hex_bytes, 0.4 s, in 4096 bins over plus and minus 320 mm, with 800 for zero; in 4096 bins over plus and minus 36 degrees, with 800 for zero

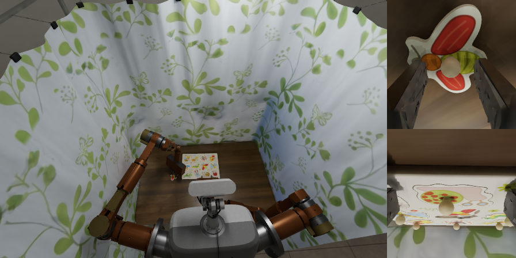R 75 1274 535, -2 71 71, -100 0 -3, 65. L -176 1274 557, -19 95 -26, 77 -3 -64, 27. Camera 1298, -2 78 62, 100 2 0

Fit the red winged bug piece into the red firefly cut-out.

8008008008008008003AD7978086B77FE7FE800AE8
